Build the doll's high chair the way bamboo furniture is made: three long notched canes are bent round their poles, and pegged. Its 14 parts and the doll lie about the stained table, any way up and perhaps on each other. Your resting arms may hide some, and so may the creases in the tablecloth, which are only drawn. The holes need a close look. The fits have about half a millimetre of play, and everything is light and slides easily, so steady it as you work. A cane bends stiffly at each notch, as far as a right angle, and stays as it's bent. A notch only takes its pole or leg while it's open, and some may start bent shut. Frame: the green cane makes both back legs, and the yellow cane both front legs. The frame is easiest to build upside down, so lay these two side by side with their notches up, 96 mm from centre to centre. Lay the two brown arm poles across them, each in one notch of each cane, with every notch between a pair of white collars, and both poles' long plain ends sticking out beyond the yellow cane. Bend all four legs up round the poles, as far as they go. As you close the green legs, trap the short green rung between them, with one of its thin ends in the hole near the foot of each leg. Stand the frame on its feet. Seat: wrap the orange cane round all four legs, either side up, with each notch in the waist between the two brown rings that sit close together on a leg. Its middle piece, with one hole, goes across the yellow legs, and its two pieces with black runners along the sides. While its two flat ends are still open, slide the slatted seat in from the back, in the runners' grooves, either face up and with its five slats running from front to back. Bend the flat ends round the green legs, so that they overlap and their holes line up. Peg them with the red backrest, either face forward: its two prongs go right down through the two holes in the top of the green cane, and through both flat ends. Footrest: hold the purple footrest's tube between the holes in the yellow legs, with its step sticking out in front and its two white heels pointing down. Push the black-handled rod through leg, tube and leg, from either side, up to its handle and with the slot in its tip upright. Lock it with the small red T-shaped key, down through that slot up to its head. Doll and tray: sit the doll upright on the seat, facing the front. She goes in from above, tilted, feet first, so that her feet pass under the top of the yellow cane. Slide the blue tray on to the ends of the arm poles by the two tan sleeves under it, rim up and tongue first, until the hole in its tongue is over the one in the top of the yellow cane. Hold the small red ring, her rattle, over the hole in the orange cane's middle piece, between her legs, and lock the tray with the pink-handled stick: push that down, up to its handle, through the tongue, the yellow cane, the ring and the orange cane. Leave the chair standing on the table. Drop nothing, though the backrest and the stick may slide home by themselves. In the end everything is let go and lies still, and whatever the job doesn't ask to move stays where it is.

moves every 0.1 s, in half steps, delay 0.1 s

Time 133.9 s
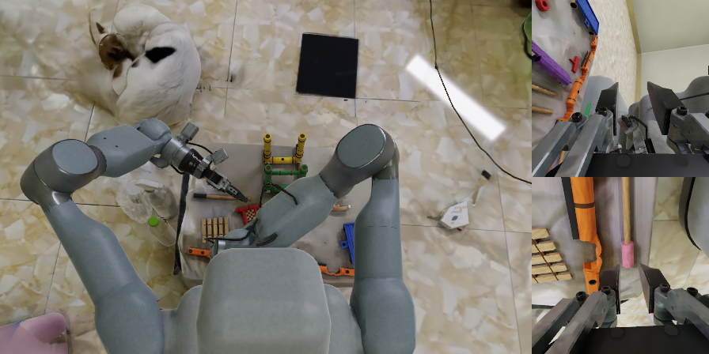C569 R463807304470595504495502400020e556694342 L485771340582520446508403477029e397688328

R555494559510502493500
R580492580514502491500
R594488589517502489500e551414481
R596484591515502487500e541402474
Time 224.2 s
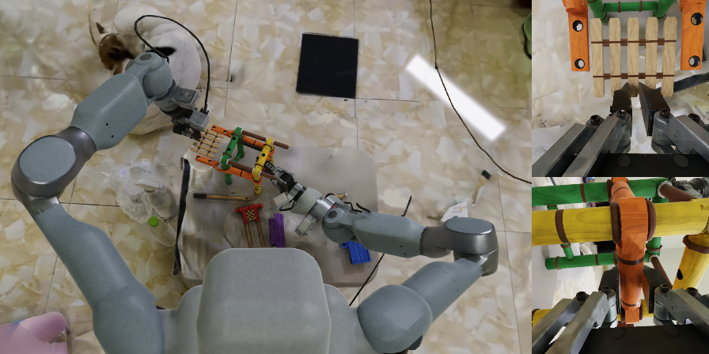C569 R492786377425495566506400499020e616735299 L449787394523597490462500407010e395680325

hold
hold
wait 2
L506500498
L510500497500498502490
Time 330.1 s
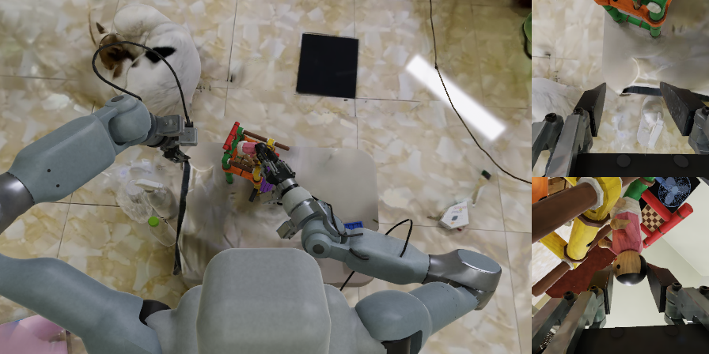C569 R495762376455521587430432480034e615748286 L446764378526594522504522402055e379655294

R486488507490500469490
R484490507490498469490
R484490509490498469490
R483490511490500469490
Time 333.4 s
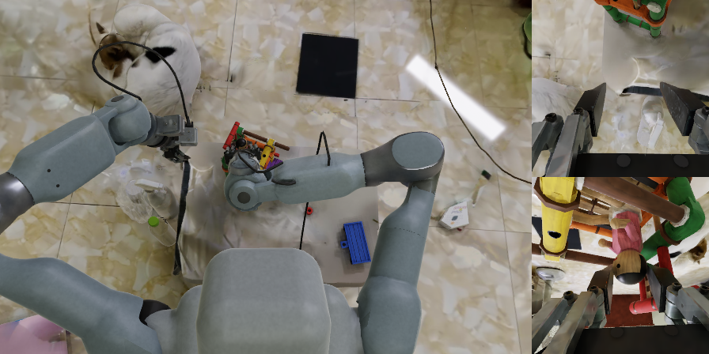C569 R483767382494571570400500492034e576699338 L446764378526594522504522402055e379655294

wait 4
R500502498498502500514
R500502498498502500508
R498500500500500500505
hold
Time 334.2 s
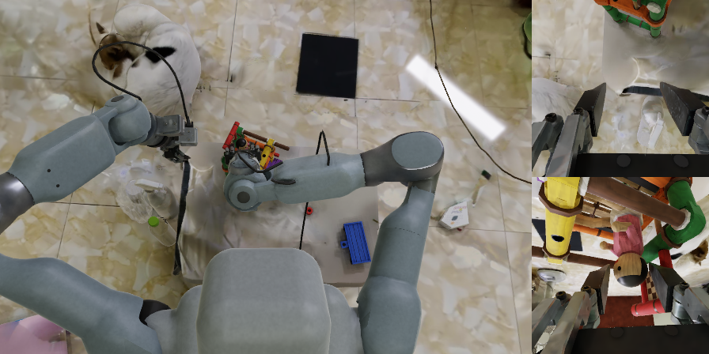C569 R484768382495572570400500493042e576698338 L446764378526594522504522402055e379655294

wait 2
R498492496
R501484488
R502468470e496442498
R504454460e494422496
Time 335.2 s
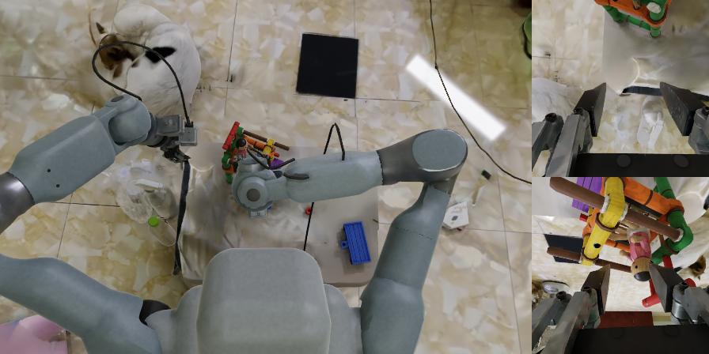C569 R494762368495582556400500492042e587687332 L446764378526594522504522402055e379655294

R611532440478498497508
R611538436478498497508
R607542433480498497510
R607546433480500497506e591500412
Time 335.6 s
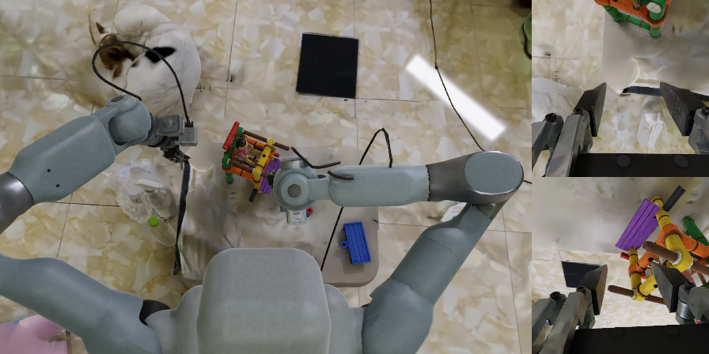C569 R517769356497590543400501490050e607685318 L446764378526594522504522402055e379655294

R604550431480498497507e585502406
R607548437482500497505
R605554435480500497507
R603556435480500497505
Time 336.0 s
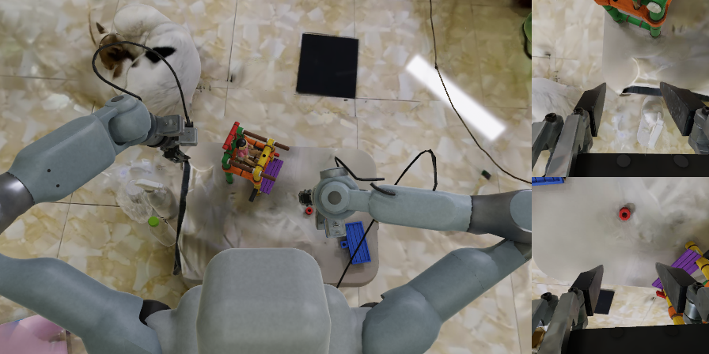C569 R539779343498595530401502489058e624689297 L446764378526594522504522402055e379655294

R599562435478500499508
R597566435476500499506
R591576443474500497500
R585582448472500497500
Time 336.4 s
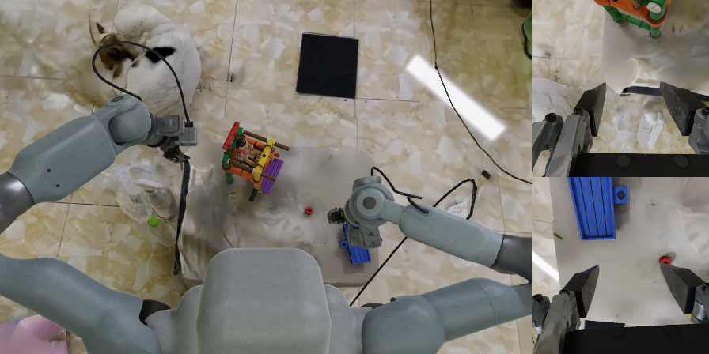C569 R558792331500599514401502487065e633695279 L446764378526594522504522402055e379655294

R558568465474502497500
R531552484480502497500
R510528495490500497500
R506510498
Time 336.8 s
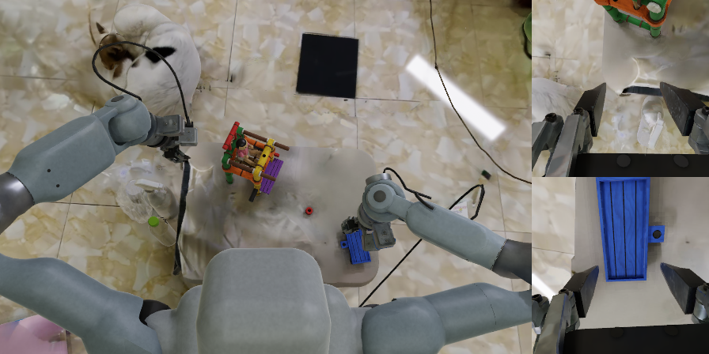C569 R566803326502600501401502487066e634697276 L446764378526594522504522402055e379655294

hold
hold
hold
R500514500
R500524498
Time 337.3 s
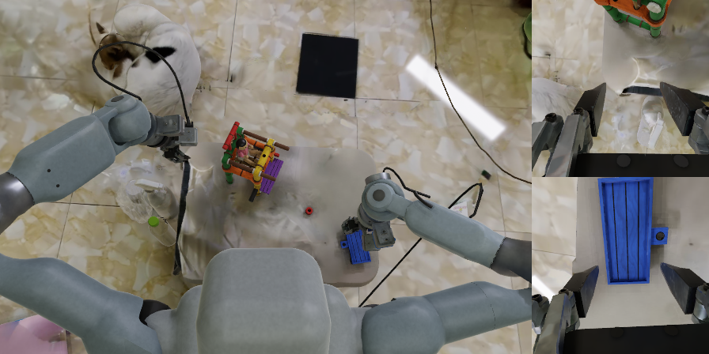C569 R566803326502600501401502487066e633697278 L446764378526594522504522402055e379655294

R500526494
R500522496
R500512498
R500510498
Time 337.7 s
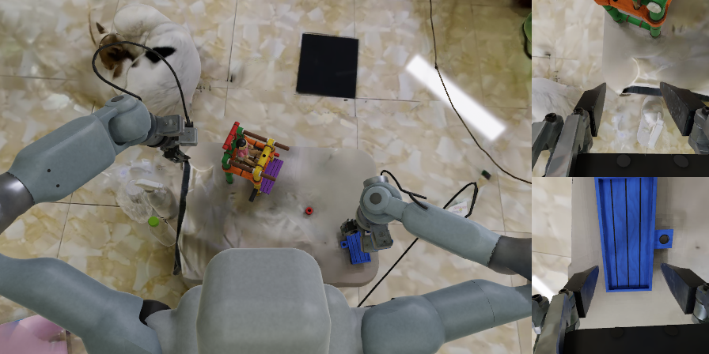C569 R566807326502600501401502487066e633698279 L446764378526594522504522402055e379655294

R500514500
R500518498
R500516498e495490514
R500512498e495488514
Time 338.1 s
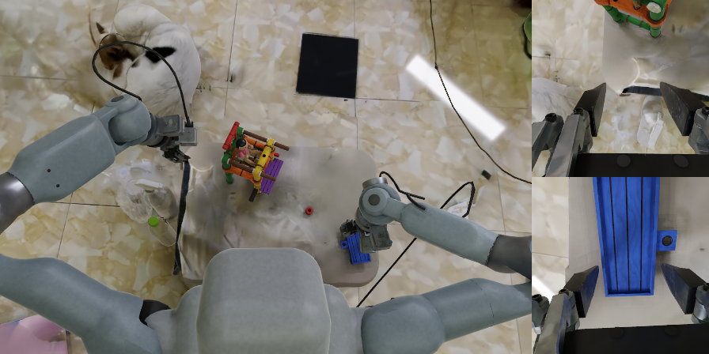C569 R566811325502600500401502487066e633698280 L446764378526594522504522402055e379655294

R504504504500500500478
R502500504500502500478
R500498504500500500485
R500498502500500500489
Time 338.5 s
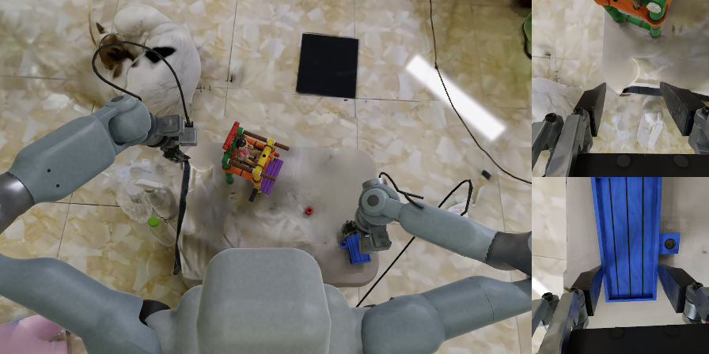C569 R566811325502600500401502487055e632696282 L446764378526594522504522402055e379656294

R500500502500500500489
R500500502500500500489
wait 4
R500490502 L508498502496506494500
R500480502 L518498507493510490500
R494458508502502500490 L535496518487520479500
R487442513502504500490 L555494523481530471500
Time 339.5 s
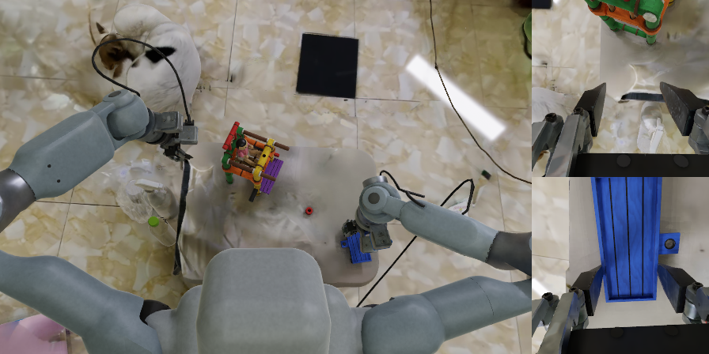C569 R566807325502600499401502489055e631695284 L451763378536592513495516401055e381658299

R458436548504514500490 L556496533478532467500
R430436575504522500490 L562496535476534465500
R423434588504524498490 L556498539478532467500
R425436588504526498490 L554498539480532467500e559588595
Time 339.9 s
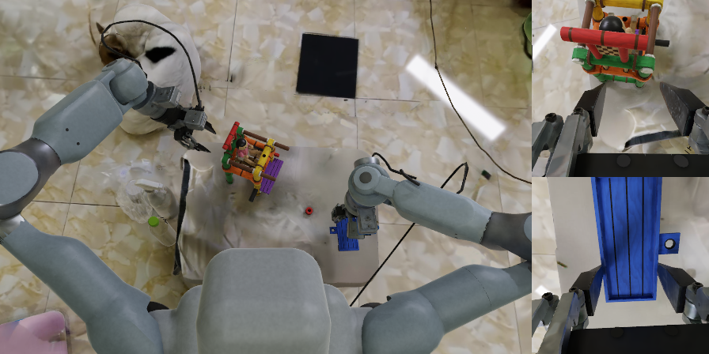C569 R554795336501600498400502504055e625689295 L466762382558580484471502404055e389667315

R425436590504526498490 L536500532485520477500e547572568
R425436590504528498490 L523504527491510486500
R423434590504528498490 L509500514496504494500
R423434588504526500490 L502502508
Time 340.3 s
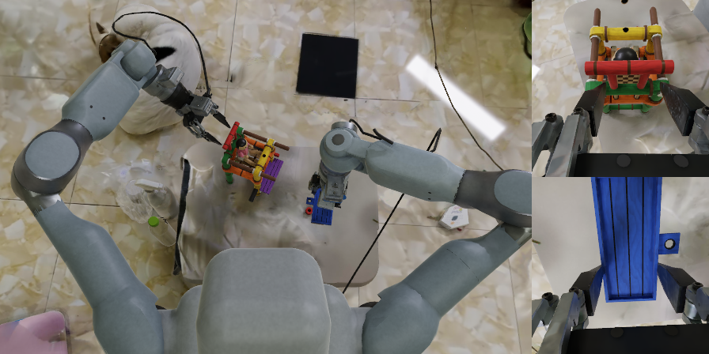C569 R537782352502600499403503524055e611680312 L472762386565570470460499408055e397677326

R426438586504526500490e419448556
R430440583502526500490e415444550
R455456564504518498490
R476472543504512498490 Le508488500
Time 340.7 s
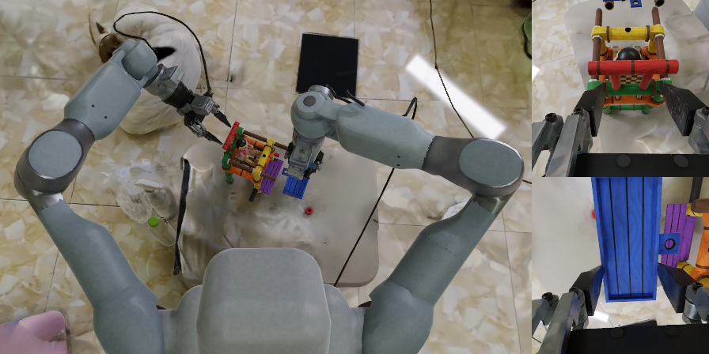C569 R523771366502600500408502539055e598673322 L472762386565570471460499408055e398677326

R489488515500506500490 Le508488502
R496494506e490484499
Re494484498
R502498502
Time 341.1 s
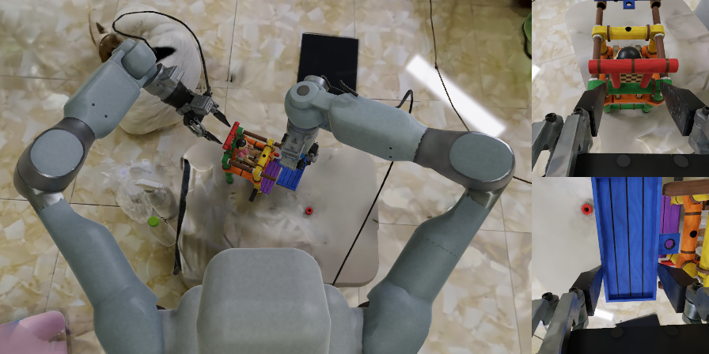C569 R522770368502600500409502542055e594670324 L471762386565571471460499408055e398676327

hold
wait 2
R496500504 L508510496
R494500504 L514516495
R494500504e482476501 L515520489
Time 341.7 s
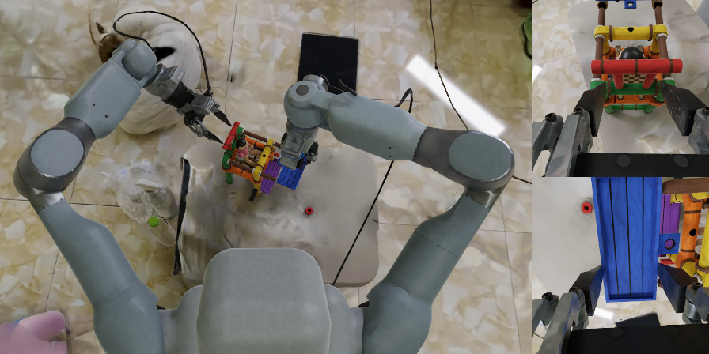C569 R521769369502600500409502542055e593669324 L473763386565570472461499408055e399676327

R494500502e478470499 L511518489
R504498506 L508516490
R504500502 L508516490
L508516490
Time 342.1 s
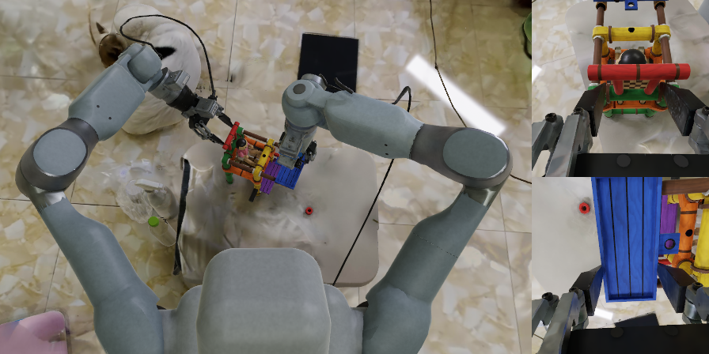C569 R520770369502600500409502542055e591665324 L475765385565570472461499408055e399677327

Re486478497 L508516490
Re486478497 L506510492498502500481
R504498502 L502506494498502500481e508494502
L500504498500500500486e506492500
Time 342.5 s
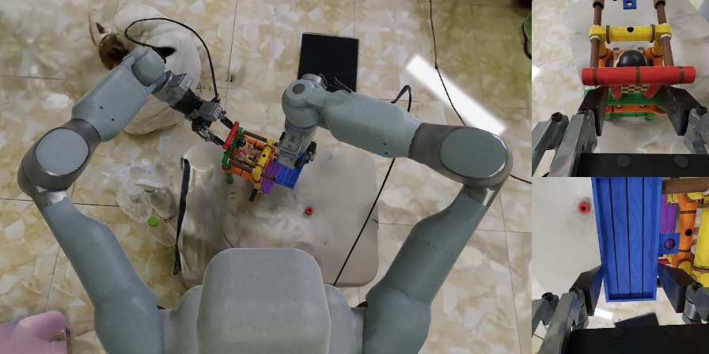C569 R520769369502600500409502542055e589663323 L476767384565570470460499408047e400677328

L498504500500500502490
L498504498500500500490
L498504498500500500490
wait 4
R496502502
R490502503
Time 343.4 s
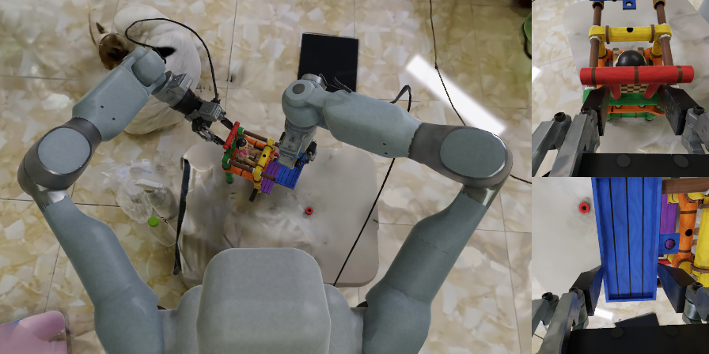C569 R520769369502600500409502542055e589662324 L476767384565570471460499408047e400676328

R488502505
R488502505e478486505
R488502505e474484505
R492500508
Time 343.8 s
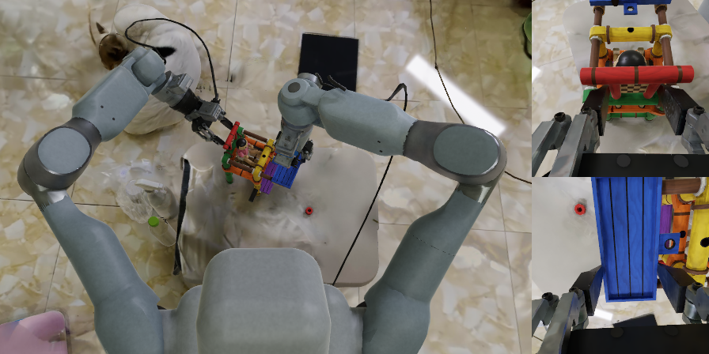C569 R517770370502600500409502542055e586661324 L476767384565570471460499408047e400676328

R492500508
R488500507
R488500505
R488502505
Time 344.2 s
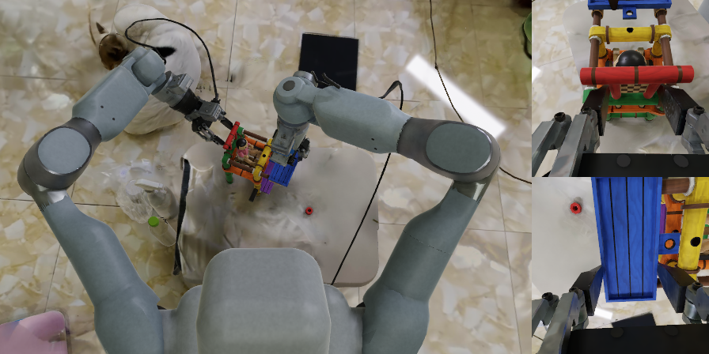C569 R515769371502600500409502542055e583660325 L476767384565570471460499408047e400676328

R488502505e478490505
R488502505e478490505
R492500508
R490500507
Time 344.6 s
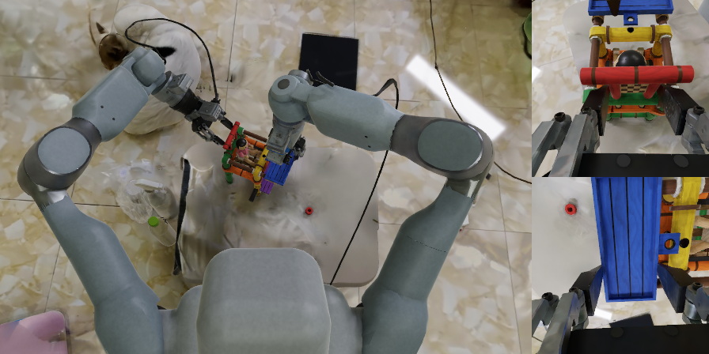C569 R513770372502600500409502542055e580659326 L476767384565570471460499408047e400676328

R490500505
R488500505
R486502505
R488502505
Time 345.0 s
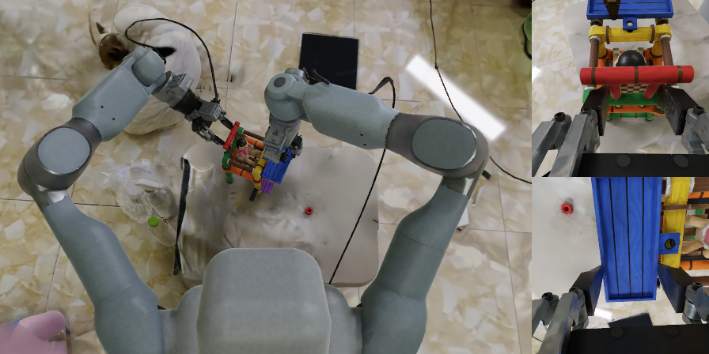C569 R511770373502600500409502542055e578659327 L476767384565570471460499408047e400676328

R494500504
hold
hold
hold
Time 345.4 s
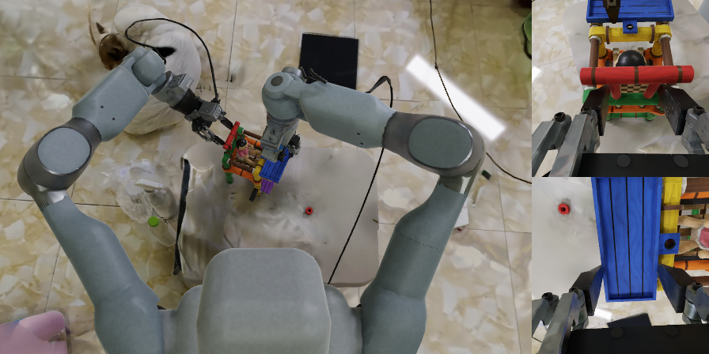C569 R510769374502600500409502542055e577659327 L476767384565570471460499408046e400676328

R500502500500500498514 L500502498500500500514
R500502500500500498507 L500502498500500500507
hold
hold
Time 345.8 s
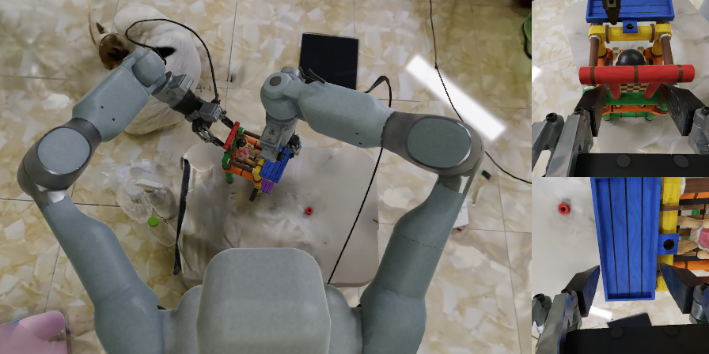C569 R510769374503600500409503542063e576659328 L476767384565570471460499408054e400676328

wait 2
R500492500 L494494502
R500482500 L490488503
R500460500 L481476513
R502442502500500504500 L473466519
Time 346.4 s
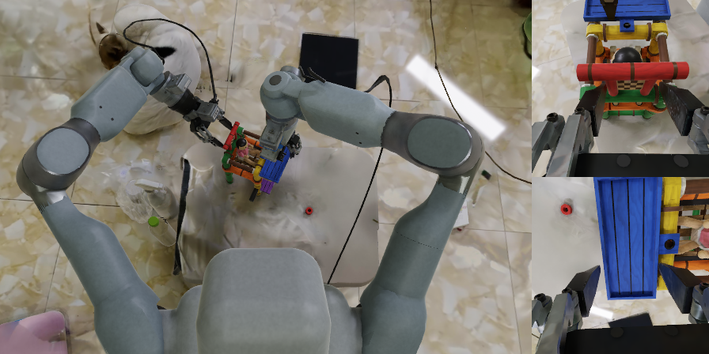C569 R510767373504600499409504542062e580659326 L474766384565570470459498409053e400676327

R538454500489516521500 L477468519
R576476496478530535500 L485478513
R591512489474538541500 L496488508
R571538476472538543500 L500492506
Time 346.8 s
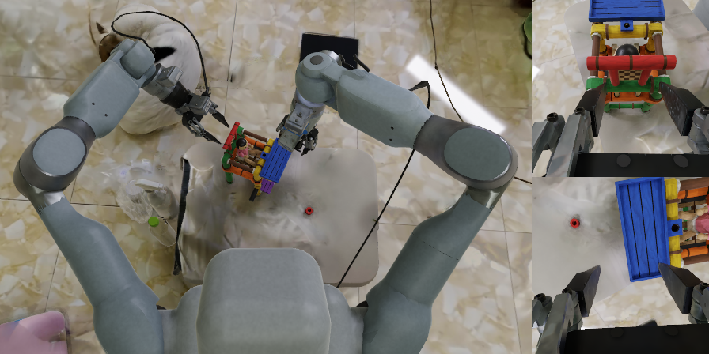C569 R521761372481597488418491557062e595664319 L470762386565570471460499408053e399675327

R556562463470538545489 L502494502
R546574460470538545489 L502496502e510488503
R536590454468536542485 L502496502e510486503
R528598451470536543490
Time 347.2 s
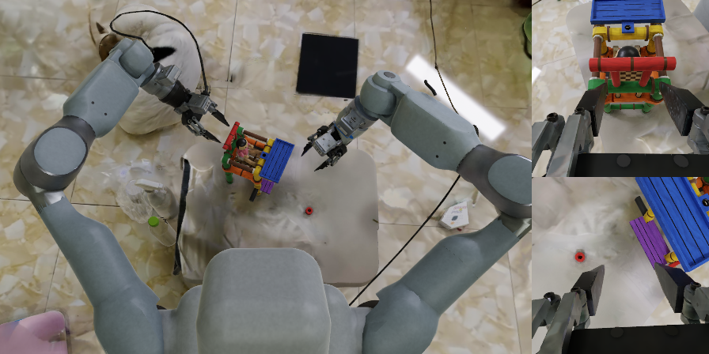C569 R530774364446581478441482579050e614681309 L471761386565570471460499408053e400675327

R525606445470538545487e557608451
R523610443468538544491e546612452 L502496502
R521610445468538542490 L502496502
R523606449470536541494
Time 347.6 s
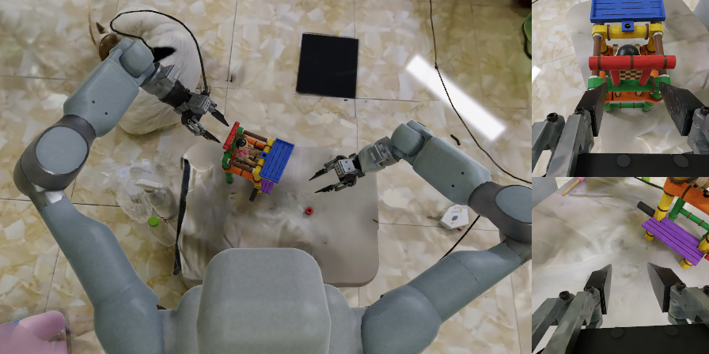C569 R533794354418554482470486594036e623701301 L470761386565570471460499408053e400674327

R528596453472534537500
R532592458472532535500e504606464
R528566469481524525500e504596456
R523546481487518515500 Le510490503
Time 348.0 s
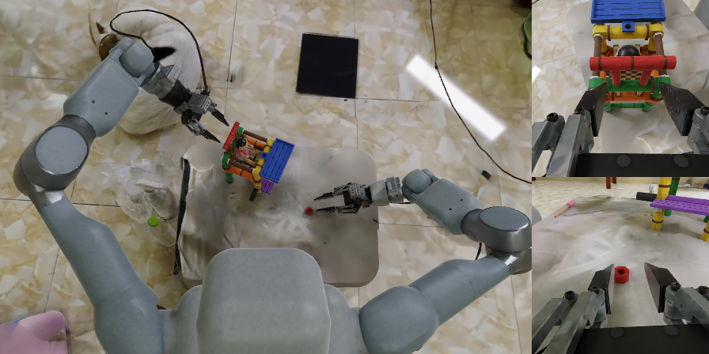C569 R538811345405530493492499600033e624717297 L470761386565570471460499408053e401673327

R510514499496510508500 Le510490503
R504504502
R502498504
hold
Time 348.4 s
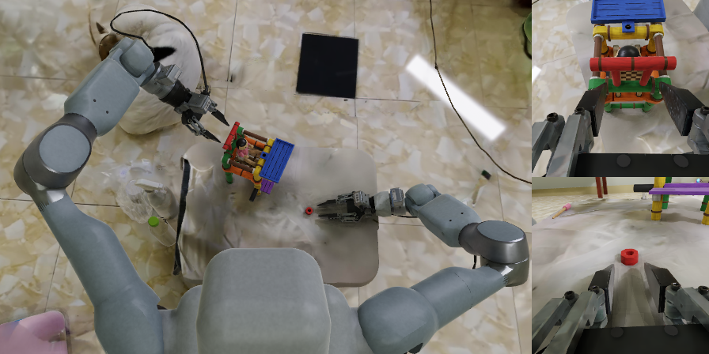C569 R539813345404526496496501600033e624724293 L471761386565570471460499408053e402672327

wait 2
R490500501500502500495
R480504501500502500495
R474502497
R476504497e501522482
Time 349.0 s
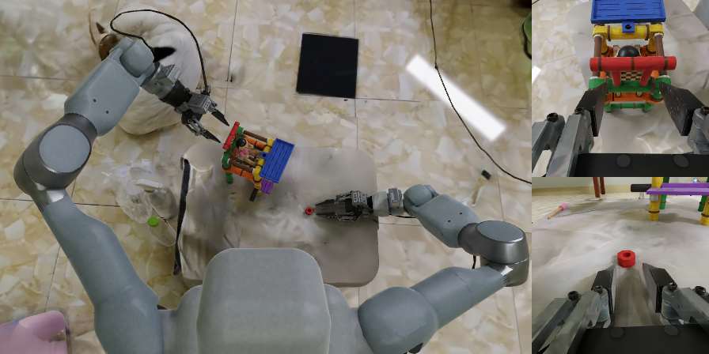C569 R536813345404526498498501600028e624725292 L471761386565570471460499408053e402672327

R486502497e503524476
R488498499
R488500499
R484502499
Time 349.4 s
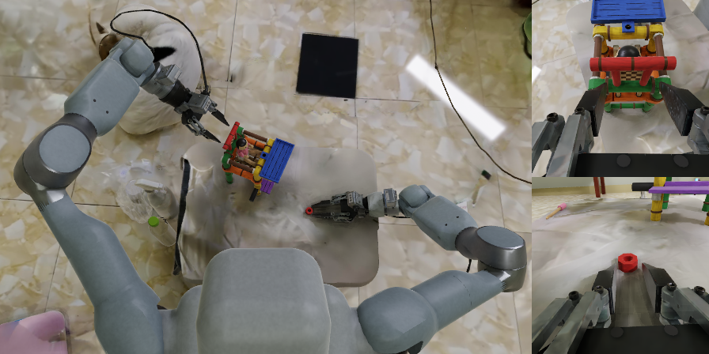C569 R534814345404526498498501600028e624728290 L471761386565570471460499408053e402672327

R482502499e499518486
R486502497e501520482
R492498498500502502482
R496498498500500500482
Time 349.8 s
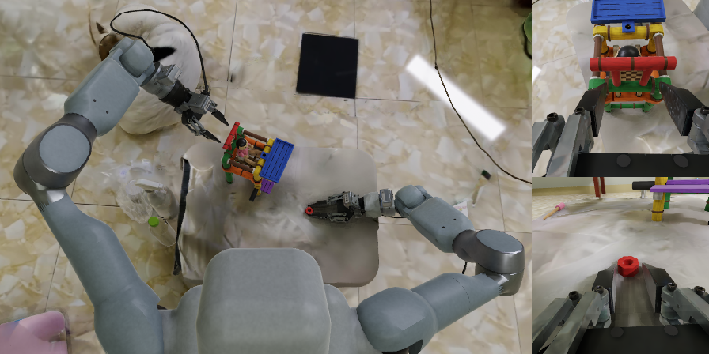C569 R531814345404526498498501600023e624730289 L471761386565570471460499408053e402672327

R498498498500500500488
R498498500500500500490
R500498500500500500490
R500500500500500500490
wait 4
R500490500
R500480500
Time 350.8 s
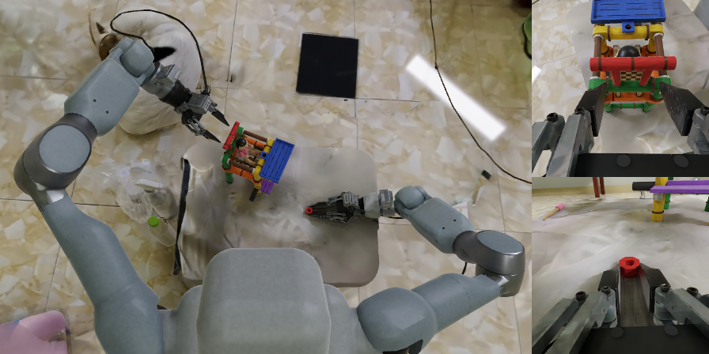C569 R531814345404526498498501600021e625729287 L471761386565570471460499408053e402672327

R494458506500502500490
R487440511500504500490e518484469
R458424538502516502490e520484465
R431420561502530502490
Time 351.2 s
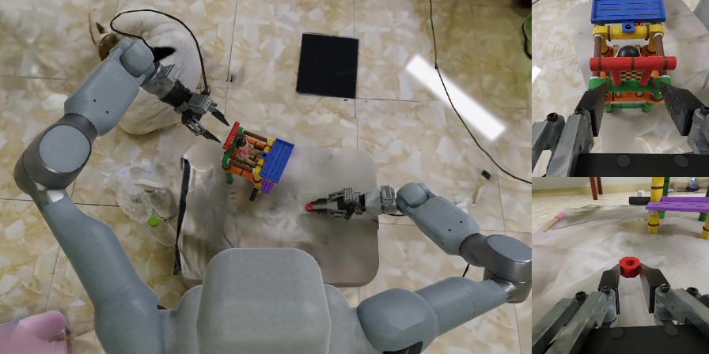C569 R529804350404527505506502600021e627726284 L471761386565570471460499408053e402672327

R417416558502530502490
R417412556502528502490
R421414558502528504490
R423418554502528504490
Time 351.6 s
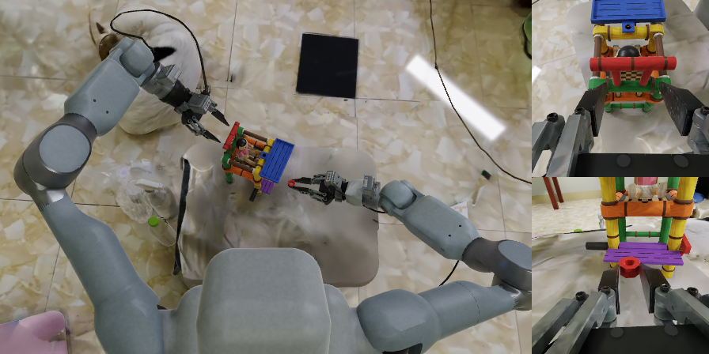C569 R513789364408527528530502596021e629724281 L471761386565570471460499408053e402672327

R442440537502518502490e496510502
R457454518502510502490e496514502
R482480509
R490492497
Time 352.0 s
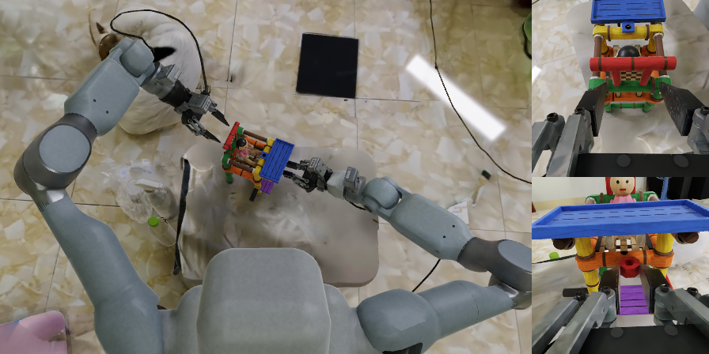C569 R505781370411526538540501592021e629725282 L471761386565570471460499408053e401672327

R496500498
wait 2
R484500503 L486494497498496496500
R468502508500498500490 L472486493497492490500
R467500510 L452504458497488486500
